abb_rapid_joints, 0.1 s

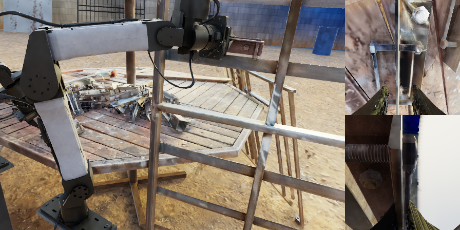R joints -40 80 87 -10 -30 -93, 385 -442 449, 98 -18 -6, 6 1 100, 8. L joints -19 48 31 -47 -1 -93, 190 168 70, 40 -11 -91, 87 -25 42, 26. Camera -301 -667 519, 80 45 -40, 51 -86 6
T_ROB_R: MoveAbsJ [-40.1,79.7,86.7,-10.3,-29.6,-92.8], vmax, fine, tool0;
T_ROB_R: g_MoveTo 8.3;
T_ROB_L: MoveAbsJ [-18.9,48.3,30.5,-47.2,-1.4,-93.2], vmax, fine, tool0;
T_ROB_L: g_MoveTo 25.7;

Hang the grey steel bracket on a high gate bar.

T_ROB_R: MoveAbsJ [-39.8,79.4,86.5,-8.3,-29.3,-92.8], vmax, fine, tool0;
T_ROB_R: g_MoveTo 0.0;
T_ROB_L: MoveAbsJ [-18.8,48.5,29.8,-45.9,-1.1,-93.1], vmax, fine, tool0;
T_ROB_L: g_MoveTo 26.2;
